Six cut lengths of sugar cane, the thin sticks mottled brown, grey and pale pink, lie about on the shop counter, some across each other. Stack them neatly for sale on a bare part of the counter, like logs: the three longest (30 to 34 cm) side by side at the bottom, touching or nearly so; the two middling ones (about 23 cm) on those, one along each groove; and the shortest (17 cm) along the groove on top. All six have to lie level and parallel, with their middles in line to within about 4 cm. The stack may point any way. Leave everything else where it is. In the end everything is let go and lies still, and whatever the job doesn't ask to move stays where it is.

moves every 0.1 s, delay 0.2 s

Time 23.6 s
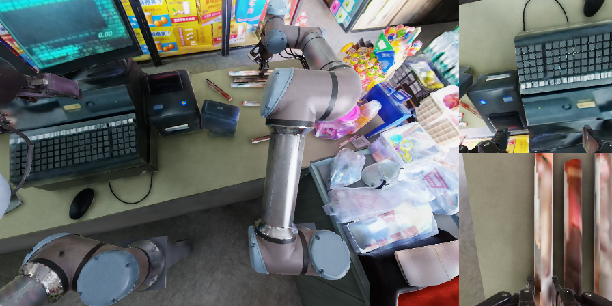C568 R550689443500600500507500400022 L412587318498588548400501493087

R501498484
R501498488
R500498492499500499514
R500497496499500499508
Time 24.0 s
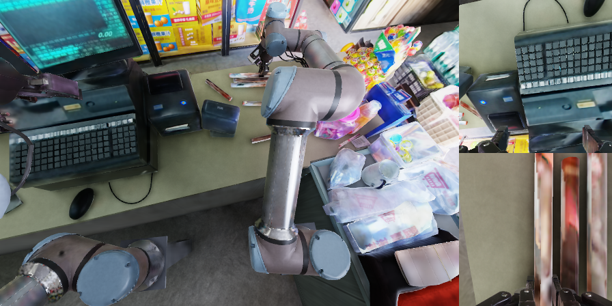C568 R550689440500600500507500400022 L412587318498588548400501493087

R500491497500500499508
R500485498500500500508
R499482502500499500508
R498479506
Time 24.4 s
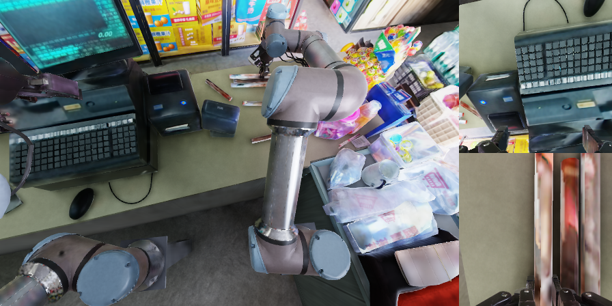C568 R551688439500600499507499400033 L412587318498588548400501493087

R498482515501499500478
R497486523501500500478
R496496525501500500478
R496506524
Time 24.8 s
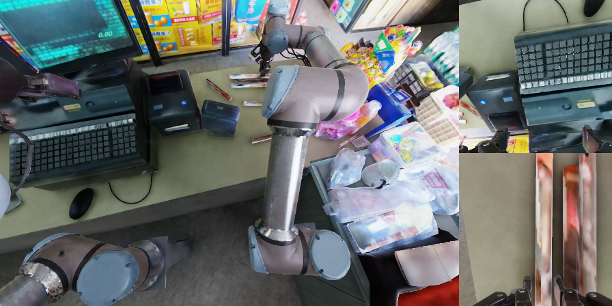C568 R551683441500600500507500400029 L412587318498588548400501493087

R497513518500500500486
R498519512
R498518507
R499516504
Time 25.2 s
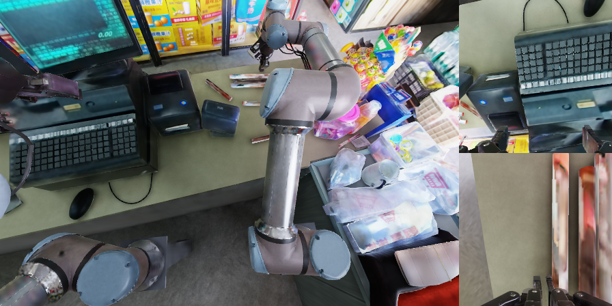C568 R550685446500600500507500400008 L412587318498588548400501493087

R499511500
R499506496
R500503491
R500500486
